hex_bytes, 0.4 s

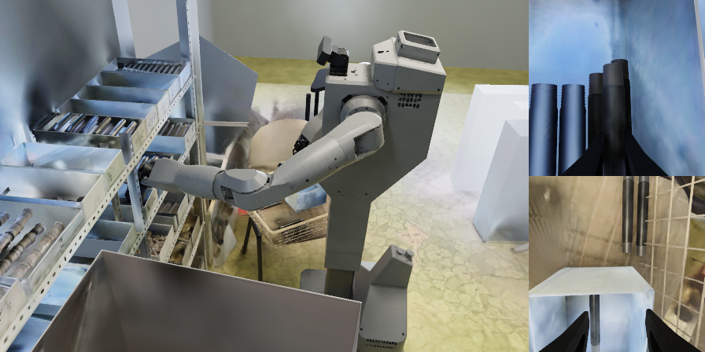R 143 1410 2028, -26 96 -4, -48 -9 87, 44. L -508 1067 1406, -52 79 32, 13 -29 95, 16. Camera 1577, 0 56 83, 100 0 0

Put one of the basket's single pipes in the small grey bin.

AAC8BC8CB74B8057B36677FA8007FC800800800E62
